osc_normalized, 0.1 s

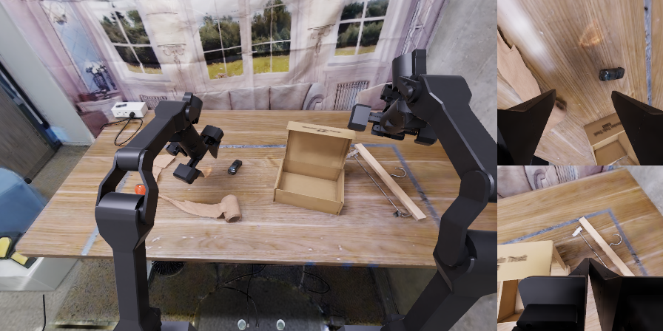R 458 -310 252, 57 -21 -79, -35 -94 0, 0. L 467 174 115, 23 -19 -95, 85 -45 29, 71. Camera -47 26 653, 69 3 -72, 2 -100 -2

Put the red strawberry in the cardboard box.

[0.005, 0.027, -0.006, 0.003, 0.002, 0.018, 0.99, -0.035, 0.182, -0.001, 0.130, -0.035, -0.101, -0.66]
